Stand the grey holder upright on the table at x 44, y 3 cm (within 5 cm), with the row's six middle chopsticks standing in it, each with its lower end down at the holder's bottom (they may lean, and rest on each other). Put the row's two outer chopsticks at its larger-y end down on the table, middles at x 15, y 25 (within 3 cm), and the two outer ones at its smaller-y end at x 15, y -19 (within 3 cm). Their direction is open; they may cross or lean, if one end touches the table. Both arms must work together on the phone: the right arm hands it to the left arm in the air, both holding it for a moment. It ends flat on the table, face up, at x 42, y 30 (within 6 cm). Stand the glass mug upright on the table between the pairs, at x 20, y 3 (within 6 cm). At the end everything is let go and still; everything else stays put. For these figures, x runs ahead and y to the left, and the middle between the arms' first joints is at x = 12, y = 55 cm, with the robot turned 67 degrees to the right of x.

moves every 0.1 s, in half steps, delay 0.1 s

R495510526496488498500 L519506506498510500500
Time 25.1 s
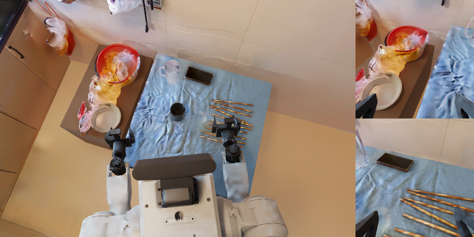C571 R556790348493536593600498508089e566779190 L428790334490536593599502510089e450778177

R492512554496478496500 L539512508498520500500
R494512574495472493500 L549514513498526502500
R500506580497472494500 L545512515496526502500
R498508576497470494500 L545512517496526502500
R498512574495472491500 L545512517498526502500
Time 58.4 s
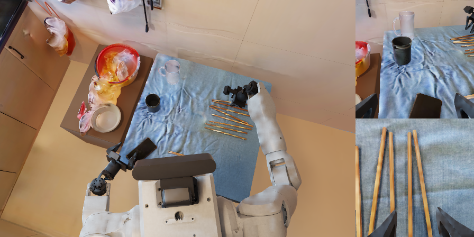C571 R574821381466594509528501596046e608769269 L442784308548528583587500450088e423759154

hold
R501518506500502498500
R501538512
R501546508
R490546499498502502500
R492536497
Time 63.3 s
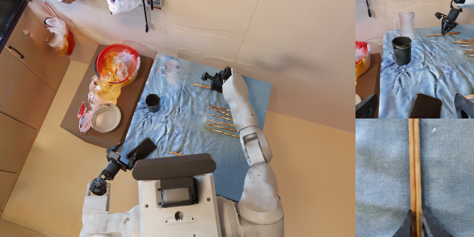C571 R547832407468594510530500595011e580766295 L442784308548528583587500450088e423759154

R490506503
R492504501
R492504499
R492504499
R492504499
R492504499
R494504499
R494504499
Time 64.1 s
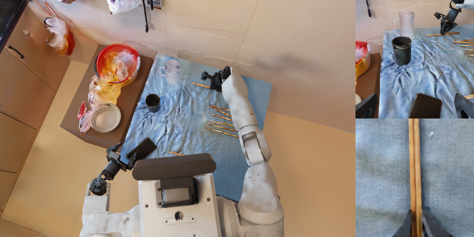C571 R547832408468594510530500596011e579766296 L442784308548528583587500450088e423759154

R494502497
R496502500
R496500500
hold
R498502498498500500518
R498500500498500500518
R500500498498500502515
hold
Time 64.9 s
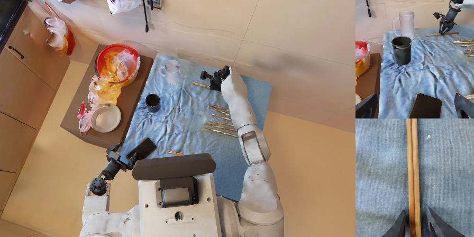C571 R546832408468594511529499596026e579766296 L442784308548528583587500450088e423759154

R506498503
R504500500
R504500500
R504474500
R504448500
R507438491502502498506
R520442480504502498506
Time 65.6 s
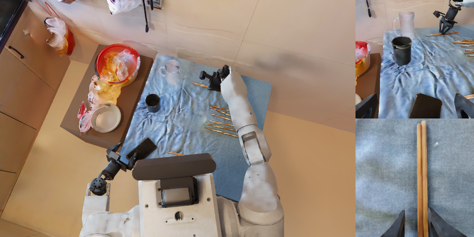C571 R544827407467594508528502596029e580766295 L442784308548528583587500450088e423759154

R532462461502502498513
R540490442498504498511
R543504432498504498515
R541504432498504500511
R539500436500504500515
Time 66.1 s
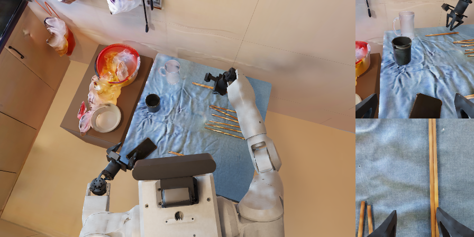C571 R551819396468594510531500595049e591769285 L442784308548528583587500450088e423759154

R536494439500502500511
R534492439500502498515
R537494437500504498511
R537494437500504500515
R537496437498502500511e550496443
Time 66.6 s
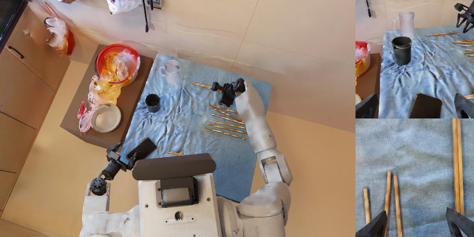C571 R559817382468594512533500594072e601772271 L442784308548528583587500450088e423759154

R524500458498502498506e538494464
R523498468
R519496468
R519492468
R517500474
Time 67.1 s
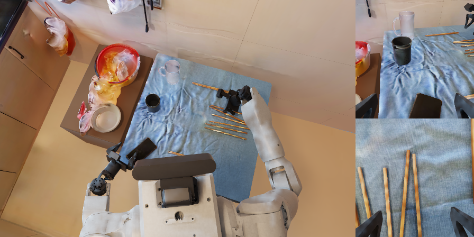C571 R565816372468594511534501594080e609771261 L442784308548528583587500450088e423759154

R514510481
R507514491
R505514492
R503512494500502500500
R503512494
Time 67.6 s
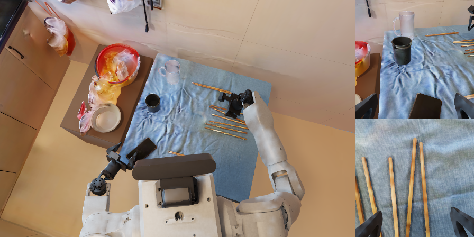C571 R567818369469594511535501594080e610771257 L442784308548528583587500450088e423759154

R503512494
R505512494
R502506496
hold
hold
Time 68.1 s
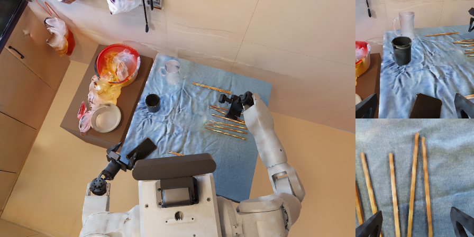C571 R568820367469594511535500594080e610772256 L442784308548528583587500450088e423759154

hold
R498518498
R495538491502498502500
R493550487
R493552487
R496538496
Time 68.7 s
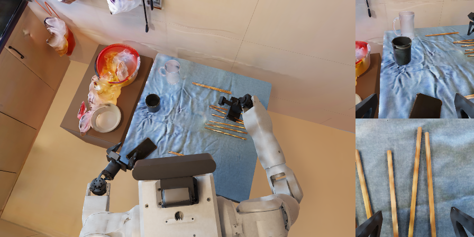C571 R568827367468594512535500594080e609773254 L442784308548528583587500450088e423759154

R498526500
R496520500
R496516500
R496510500500498500482
R496506500500498500482
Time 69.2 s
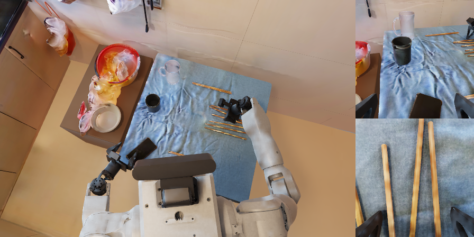C571 R568832366468594512535500594076e607774254 L442784308548528583587500450088e423759154

R498506502500500498475
R500506504502502496485
R501508506502502496476
R503506506504500496485
R503506506504500498463
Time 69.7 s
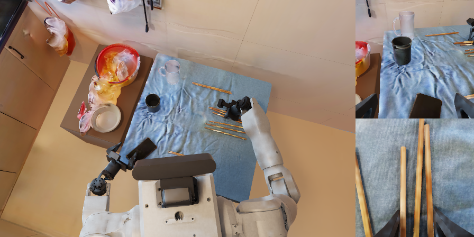C571 R567832365466594510534502594034e607774254 L442784308548528583587500450088e423759154

R505504507504502496471
R500500500500500500500
R500500500500500500500
hold
R500500498498500500514
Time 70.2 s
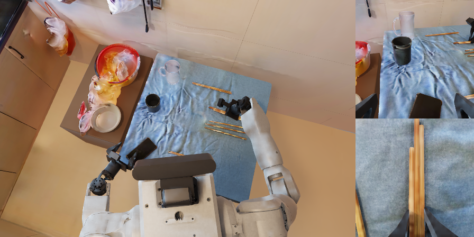C571 R567832367468594513535498594017e607774254 L442784308548528583587500450088e423759154

R500500496
R499500494498500502496
R497500490496500502489
R497502490496500502478
R499500494498498502483
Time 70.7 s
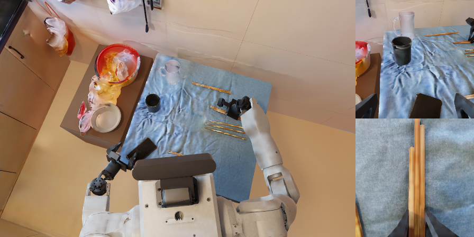C571 R568832368468594514535498594018e606774254 L442784308548528583587500450088e423759154

R499500494498500502484
R498500496498500500484
R498500496498500500484
R500480496
R499458494498498502490
R501448494
R504440504500500500490
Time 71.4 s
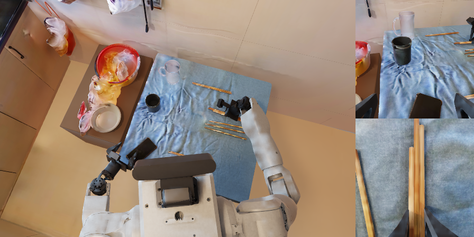C571 R566830365467594511534501594017e607774253 L442784308548528583587500450088e423759154

R507458509
R507478511
R501490506
R501490506
R501492506
R501492506
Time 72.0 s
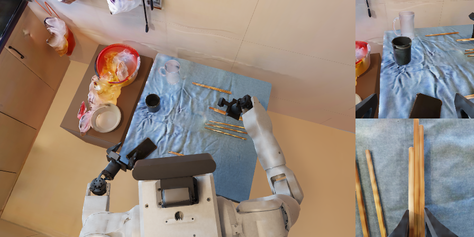C571 R567825364467594510534502594017e609773253 L442784308548528583587500450088e423759154

R502494504
R502496502
hold
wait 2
R468480503503498510490
R437458508506496521490
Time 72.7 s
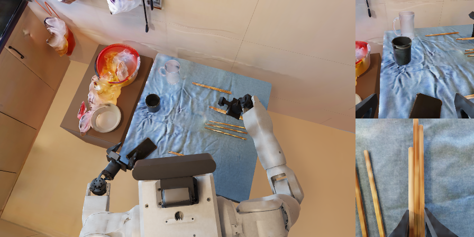C571 R567823365467594510534502594017e609773254 L442784308548528583587500450088e423759154

R412440511509494529490
R397438507509492533490
R393436507508492535490
R395436507508492535490
R398434512510494535490
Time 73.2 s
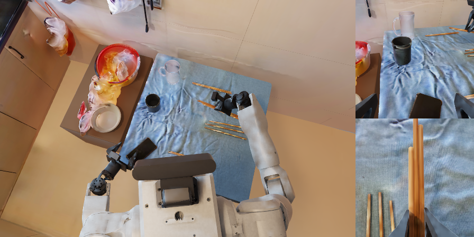C571 R547809368444582514530504595017e601777255 L442784308548528583587500450088e423759154

R396432509510494535490
R394434509511492533490
R396434509511492533490
R398430512510494535490
R398428512510494535490
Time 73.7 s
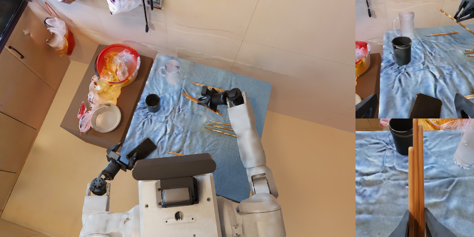C571 R522792370422560516523504597017e586782257 L442784308548528583587500450088e423759154

R398432510508494535490e434510517
R398430510510494535490e432508517
R400432510511494533490
R396432509509494533490
R405444508507494529490
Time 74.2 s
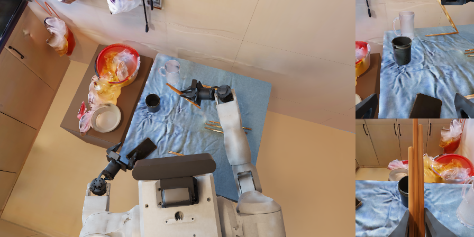C571 R500774373407533517518501598017e569784261 L442784308548528583587500450088e423759154

R419458508506494523490
R431466507504496521490
R431474507504498517490
R425478504505498515490
R421484502503498514490
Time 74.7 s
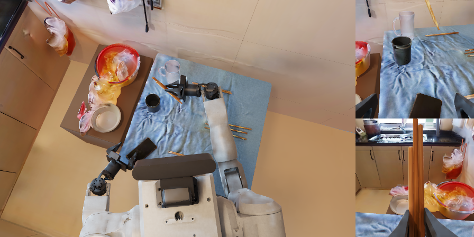C571 R482764375402515515515499599017e555784264 L442784308548528583587500450088e423759154

R421488504501498512490e467494511
R421492504501498510490e476494514
R425494504503498510490
R433494509503500510490
R425494504501500510490
